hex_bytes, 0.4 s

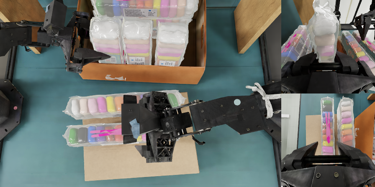R -13 609 71, -55 83 -3, -5 1 100, 64. L -91 596 291, 96 28 -5, -6 0 -100, 39. Camera 795, -1 96 27, 100 1 0

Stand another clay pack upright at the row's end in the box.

7507F891C7FF7F97F60127947F982D800800800FFF
